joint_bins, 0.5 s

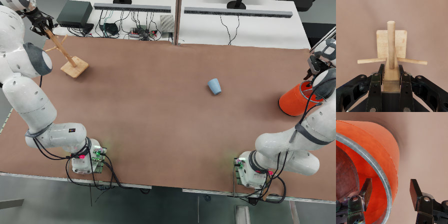R joints -26 24 -10 -98 2 117 -123, 528 -891 192, -8 1 -100, 100 -3 -8, 53. L joints 10 23 16 -75 -6 99 -36, 630 800 353, -1 0 -100, 88 -47 -1, 26. Camera -160 -3 1097, 40 3 -92, 8 -100 1

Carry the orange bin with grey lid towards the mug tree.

128 128 128 128 128 128 127 161 128 128 128 128 128 128 128 0
